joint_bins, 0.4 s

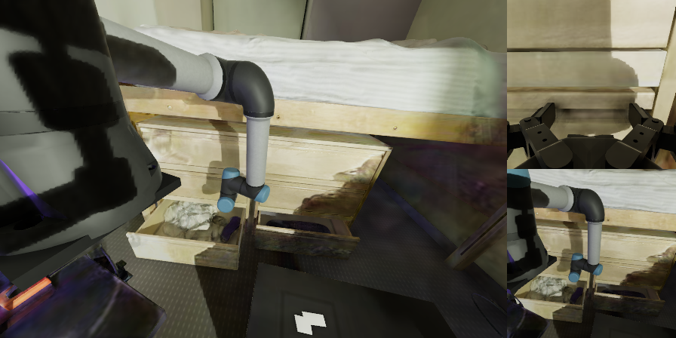R joints -186 7 78 -74 66 176, 678 168 -718, 93 31 -18, 31 -95 -1, 85. Camera -62 -218 -172, 82 31 -48, 39 -92 7

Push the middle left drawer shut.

129 128 126 130 129 128 255
